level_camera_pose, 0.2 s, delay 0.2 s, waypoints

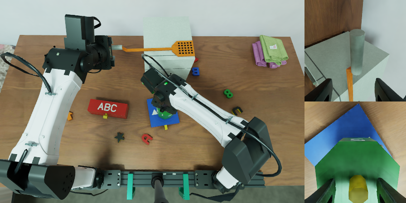R 70 674 231, 10 98 17, 90 -2 -43, 42. L -142 498 376, 20 71 68, -3 -68 73, 45. Camera 794, 1 94 34, 100 -1 0
R517668308510598517590498457042 L464625344520571568497432573045

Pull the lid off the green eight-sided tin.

R517668308510598518591499457042 L464624345521571568496431573046
